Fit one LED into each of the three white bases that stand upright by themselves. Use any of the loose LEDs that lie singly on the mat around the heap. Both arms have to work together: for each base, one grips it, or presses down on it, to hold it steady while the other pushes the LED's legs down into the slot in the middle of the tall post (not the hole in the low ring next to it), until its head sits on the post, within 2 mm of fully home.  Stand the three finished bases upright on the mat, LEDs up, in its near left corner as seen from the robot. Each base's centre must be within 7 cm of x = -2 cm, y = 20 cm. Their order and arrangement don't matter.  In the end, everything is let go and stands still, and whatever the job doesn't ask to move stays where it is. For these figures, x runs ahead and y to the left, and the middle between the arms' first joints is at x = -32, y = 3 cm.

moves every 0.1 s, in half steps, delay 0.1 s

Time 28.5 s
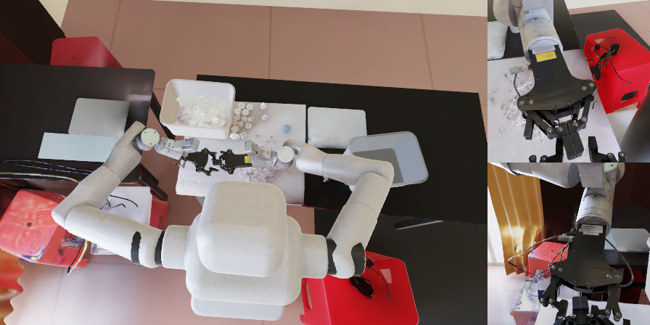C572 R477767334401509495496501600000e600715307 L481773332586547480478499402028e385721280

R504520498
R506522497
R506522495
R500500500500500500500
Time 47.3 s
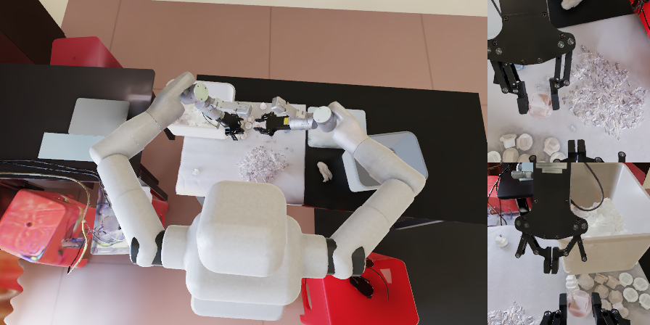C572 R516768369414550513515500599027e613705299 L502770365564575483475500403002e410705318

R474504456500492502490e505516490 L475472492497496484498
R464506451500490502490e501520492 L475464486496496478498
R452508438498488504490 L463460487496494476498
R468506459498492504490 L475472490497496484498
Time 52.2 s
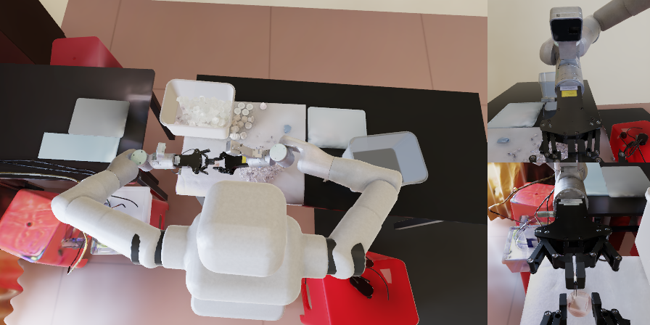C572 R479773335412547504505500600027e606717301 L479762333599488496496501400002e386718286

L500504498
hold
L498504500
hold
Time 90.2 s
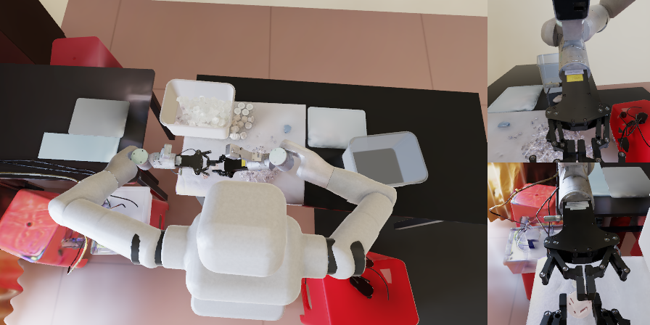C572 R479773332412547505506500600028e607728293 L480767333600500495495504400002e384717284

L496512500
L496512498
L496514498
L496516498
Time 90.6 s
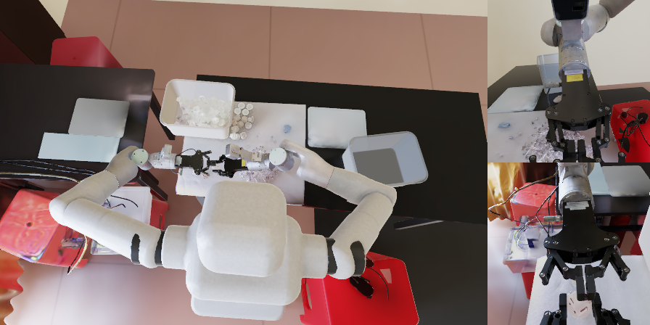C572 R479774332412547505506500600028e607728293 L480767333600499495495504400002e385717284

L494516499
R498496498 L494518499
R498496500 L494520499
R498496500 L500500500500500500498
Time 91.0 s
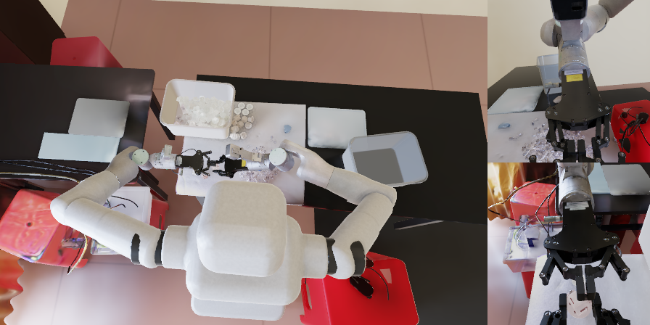C572 R479774332412548505506501600028e607728293 L480768333600499495495505400002e385718284

R498494498 L500500500
R498494498
hold
L500504500
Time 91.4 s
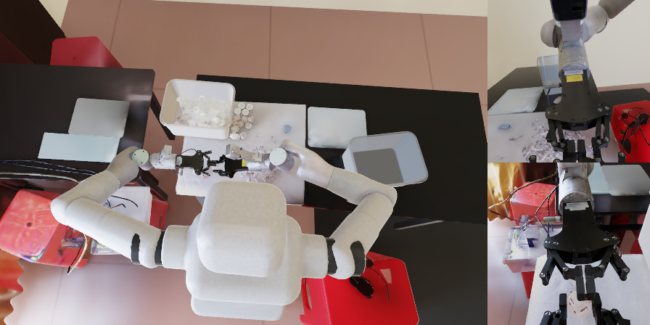C572 R479774332412547505506500600028e607728293 L480768333600498495495505400002e385718285

L500504500500500502514
L500504500500500502510
L500504500500500500507
R500504498
R500504500
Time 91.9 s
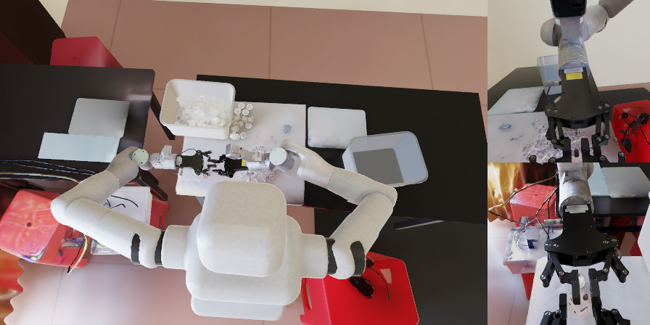C572 R479773332412547505506500600028e607728293 L480768333600498495495506400011e385718284

R500504500
L496500498
L492496499
L470480501
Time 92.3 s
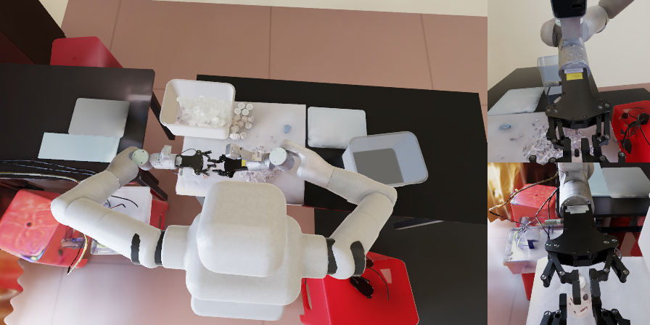C572 R479773332412546505505500600028e607728293 L479768333600498495495505400011e384717284

R504506502 L452466502
R506524497500502496490 L464474507496498502500
R505540494499506492490 L490488505490500501500
R505564486499512490490 L502492500492502499500
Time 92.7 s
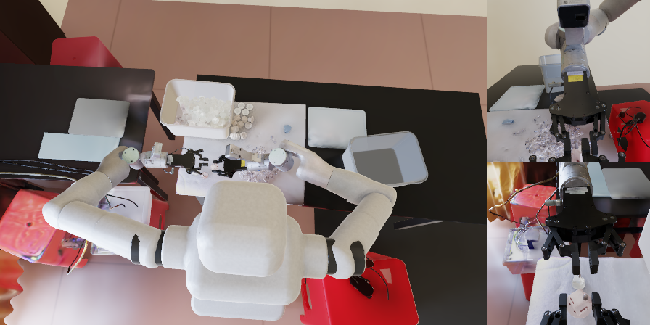C572 R479775332412548507507499600028e606729292 L473764333600499496496500400011e383714282

R502574480497514490490 L502496502
R502582472495514488490 L502498502
R500556482497508492490 L502496502
R497552486495506494490 L502496502
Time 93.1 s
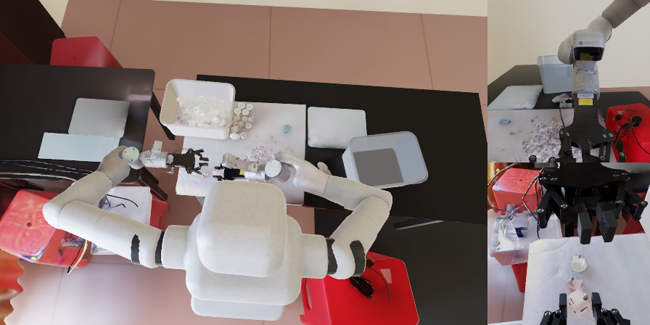C572 R479788328416553513515499599028e605733290 L473764333600499495495499400011e383714282

R496552498497508494490 L502496502
R495554494497508492490
R497544494497508494490e485526485
R497534494498506496490e489522485
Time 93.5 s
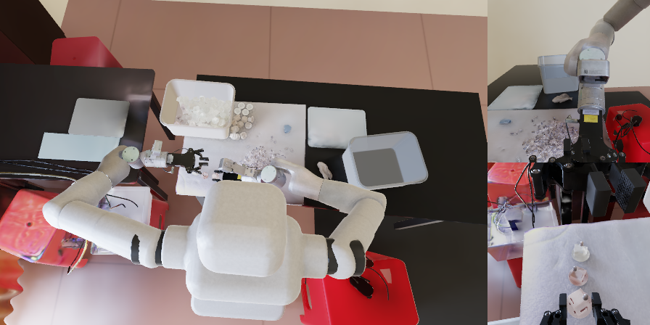C572 R478796329419556517520499598028e602736289 L473764334600499495495499400011e383714282

R498530496
R500526500
R500522500
R500522498
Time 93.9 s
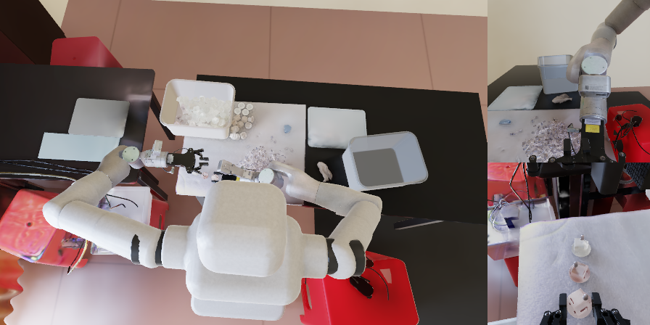C572 R477800329420556518522500598028e600739287 L473763334600499495495499400011e383714282

R500516498
R504514498
R504514498
R504516498
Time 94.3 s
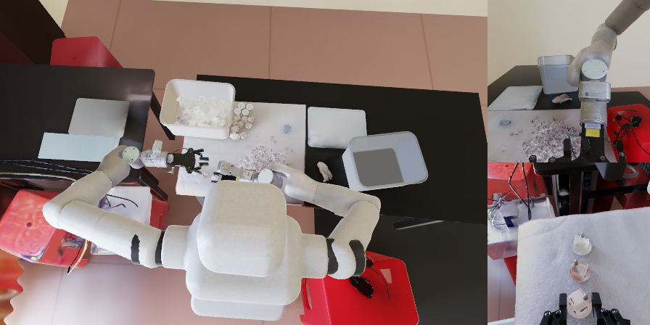C572 R477802329419556518522500598028e599740287 L473763334600499495495499400011e383714282

R504516498 Le501490506
R502512498 Le501490506
R502510498
R504508498
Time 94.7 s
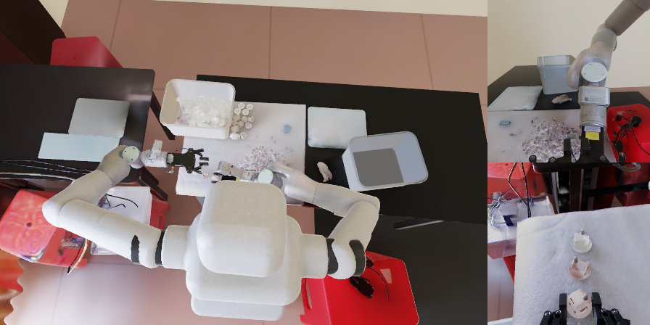C572 R476803329419556518522500598028e599740287 L473763334600499495495500400011e383713283

R504508498
R504508498
R504508498
R504504498
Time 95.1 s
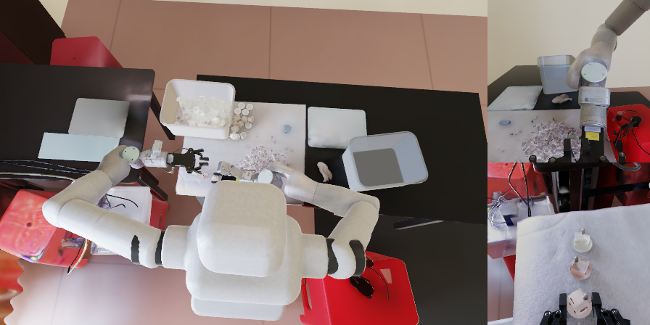C572 R477803328420557518522500598028e599740287 L473763334600499495495499400011e383713283

R502502500
R502502500
hold
R502502500500500498514
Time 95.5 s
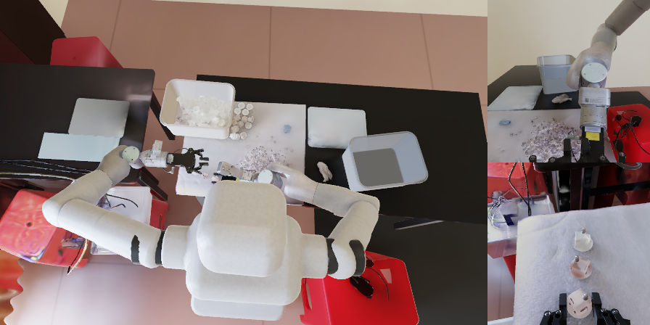C572 R477803328420557518522500598028e599740287 L473763334600499495495499400011e383713283

R502502500500500498513
R502502500500500500510
hold
hold
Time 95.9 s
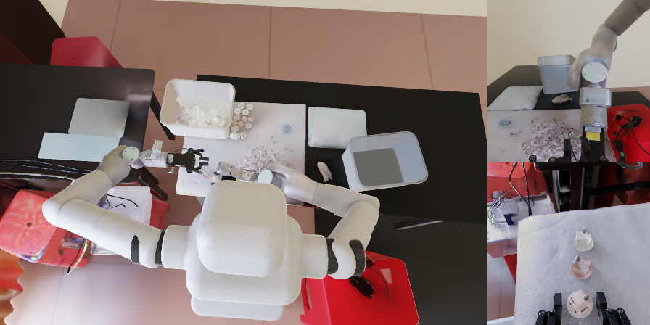C572 R477803328420557518522500598039e599740287 L473763334600499495495499400011e383713283

hold
hold
R512474497 L500500500500500500528
R522450496 L500500500500500500528
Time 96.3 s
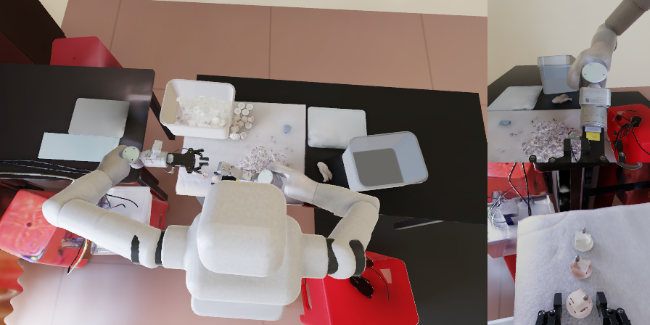C572 R478803327420558518522501598039e600739287 L473763334600499495495499400020e383713283

R520434500 L500500500500500500519
R514444503
R510454499
R508460499
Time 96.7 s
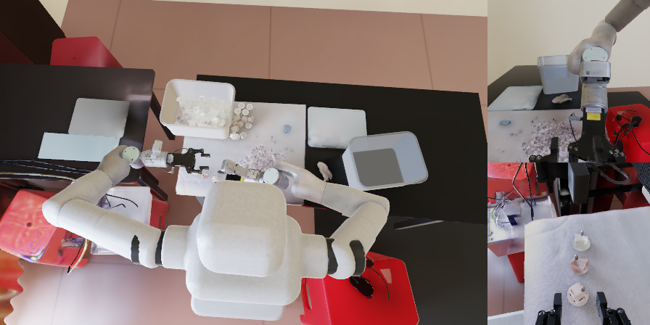C572 R482794327420558518522501598039e605735286 L473763334600499495495499400039e383713283

R504464502
R504470502
R502474502
R502476502
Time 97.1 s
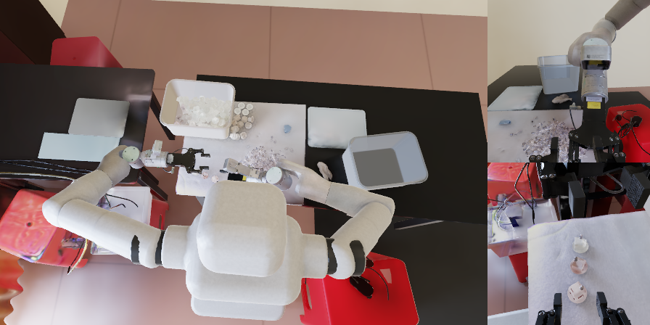C572 R484789327420558518522500597039e608733285 L473763334600499495495499400039e383713283

R500476500
R500476500
R500476500
R498482502
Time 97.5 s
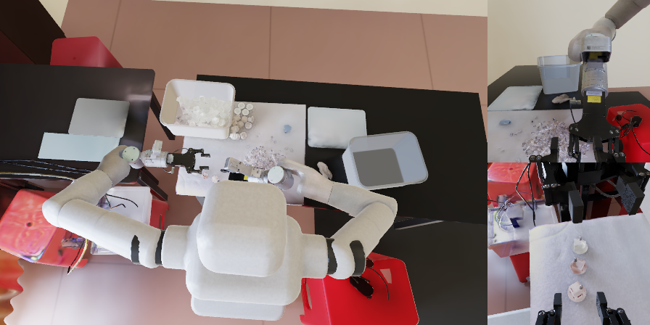C572 R485787326420558518522500597039e609732285 L473763334600499495495499400039e383713283

R496486502
R496490500
R496490500
R496490500
R494490501
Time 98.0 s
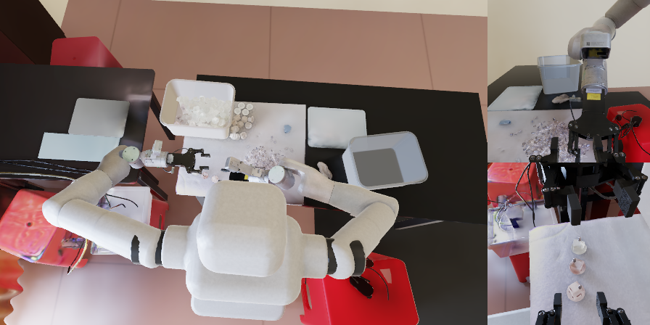C572 R485786327420558518522500597039e609732285 L473763334600499495495499400039e383713283

R496494500
R498496500
hold
hold
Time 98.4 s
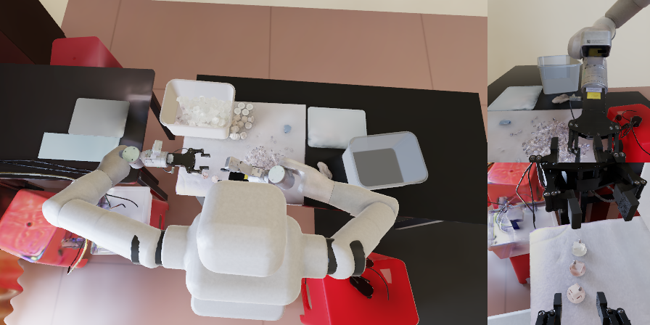C572 R484785327420557518522500598039e609732285 L473763334600499495495499400039e383713283

hold
hold
hold
hold
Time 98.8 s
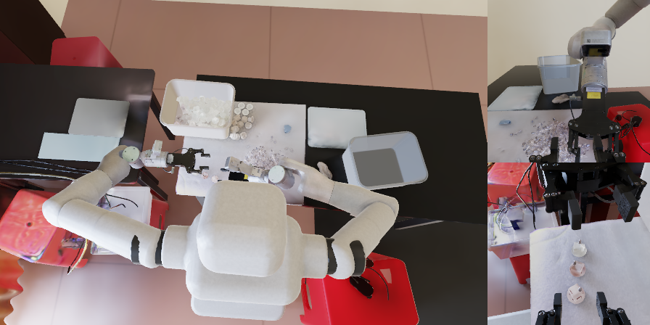C572 R484785327420557518522500598039e609732285 L473763334600499495495499400039e383713283

hold
hold
hold
hold
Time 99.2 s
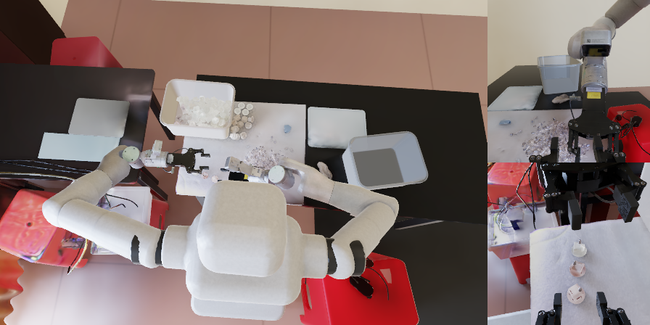C572 R484785327420557518522500598039e609732285 L473763334600499495495499400039e383713283

hold
hold
hold
hold
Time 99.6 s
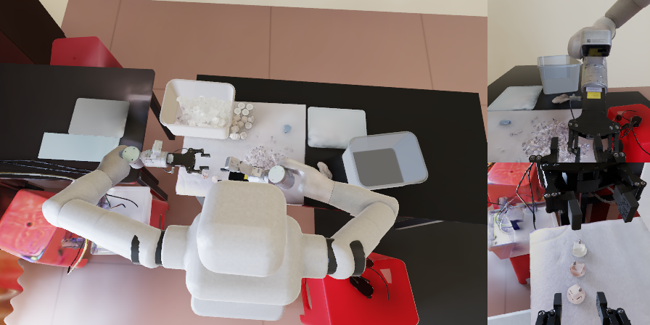C572 R484785327420557518522500598039e609732285 L473763334600499495495499400039e383713283

done
